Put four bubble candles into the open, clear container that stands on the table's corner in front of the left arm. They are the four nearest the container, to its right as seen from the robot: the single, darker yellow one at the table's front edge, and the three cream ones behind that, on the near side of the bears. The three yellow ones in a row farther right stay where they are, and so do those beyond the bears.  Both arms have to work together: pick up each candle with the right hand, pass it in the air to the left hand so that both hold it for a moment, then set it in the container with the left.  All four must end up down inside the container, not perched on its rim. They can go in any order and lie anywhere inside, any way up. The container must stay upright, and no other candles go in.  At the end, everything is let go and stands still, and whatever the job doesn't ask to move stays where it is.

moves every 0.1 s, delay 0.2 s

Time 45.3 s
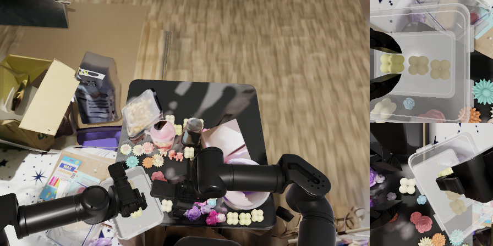C561 R495774315465594501505500600063e588699305 L462780310500600499590500544044e391690270

R503505504 L499504501
R502503502 L498502501
R501501502 L498501502
R501501502 L499501502
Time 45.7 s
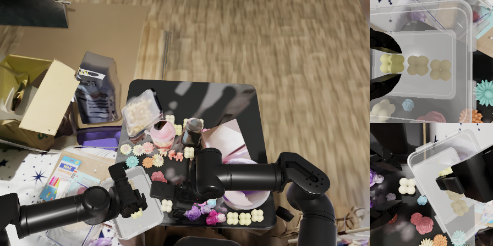C561 R495776314466594501505500600063e588697306 L462782310500600499590500543044e391690270

R501501502
R501501502
hold
hold
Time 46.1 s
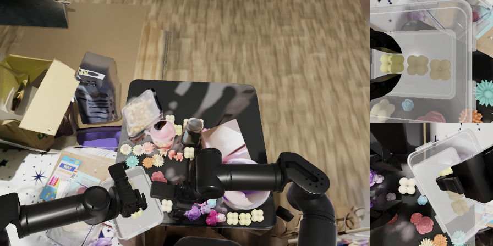C561 R495776315466594502505500600063e588697306 L462782310500600499590500543044e391690271

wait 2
R499504501
R497508501
R496512499
R496512498
R497510498
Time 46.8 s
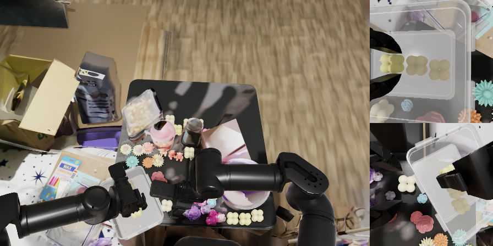C561 R494778316466594502506500600063e587698306 L461782310500600499590500544044e391690271

R497507498
R497506498
R497506498
R497506498e495499501
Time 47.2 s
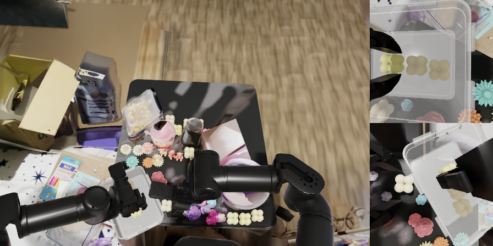C561 R493781316466594502506500600063e586699306 L461782310500600499590500544044e391690271

R497506498e495499501
R498505498
R498503498
R499501498
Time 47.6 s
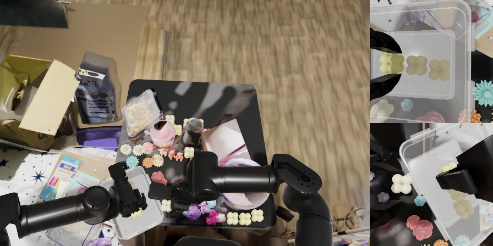C561 R492784316466594502506500600063e585700306 L461782310500600499590500544044e391690271

R499500499
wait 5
R500500500500500500464 L500500500500500500522
R500500500500500500464 L500500499500500500522
R500500500500500500472 L501500499500500500518
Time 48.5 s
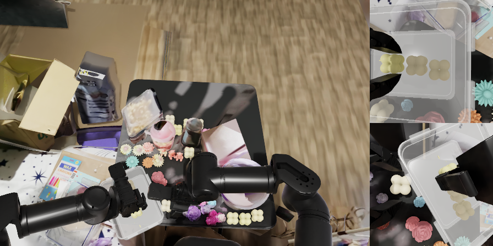C561 R492784315466594502506500600060e584700306 L461782310500600499590500544045e391690271

R500500501500500500484 L501500499500500500508
R500499501500500500484 L503495499
R500499500500500500484 L504489499
R502494501500499501490 L506485502502501496500
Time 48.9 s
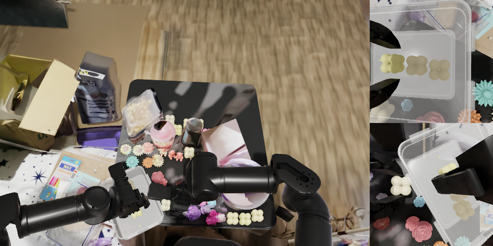C561 R492784315466594502506500600044e585700306 L462782310500600499590500544065e391690270

R505489502499499503490 L507485503504501492500
R507487505500499505490 L506485502504501491500
R507488504500498504490 L506485501504502492500
R507487502499497506490 L507485502505502491500
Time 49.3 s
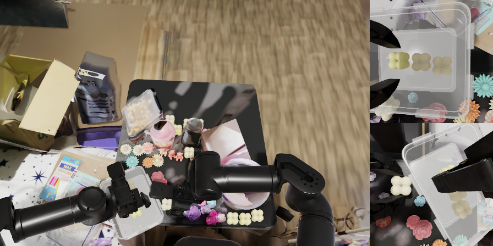C561 R493782316463593501504501600045e588699306 L464777309507600501590493542065e389690266

R506486503500497508490 L507485503505502489500
R509488503500497507490 L506485503505502489500
R507488500499496507490 L506485503505502489500
R508488502499497507490 L506486503505502489500
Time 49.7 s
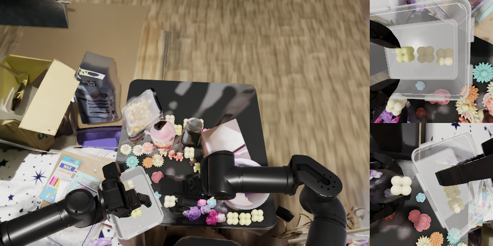C561 R495776317455589499500502600045e597697303 L467772309522597506590478538065e386691257

R508488502499497507490e524503490 L505486503505502489500
R506488501499497508490e522505489 L505486503505502489500
R504487500499497508490 L505486504505502489500
R499490498499497508490 L505485504505502489500
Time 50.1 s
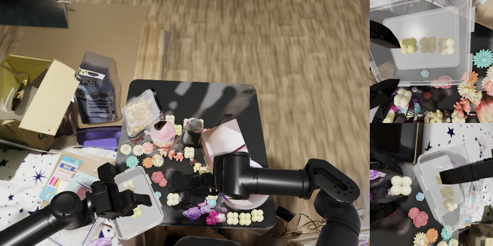C561 R498771318445584495495502600045e606696300 L470766309538592511586461533065e384692248

R493493496499497508490 L504485503505502490500
R491495493499497507490 L504487503504502490500
R495498496499498504490 L502492503503501494500
R495497496499498504490 L502491503503500494500
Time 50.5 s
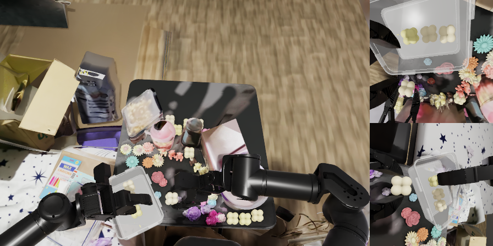C561 R496767317436576492490502599045e611698297 L473760310553584514579445527065e384694242

R492494497499497507490 L506486502504502490500
R491493496499497508490 L505486503505502489500
R492493497499497507490 L504487503505502490500
R492491496499497507490 L504487501504502489500
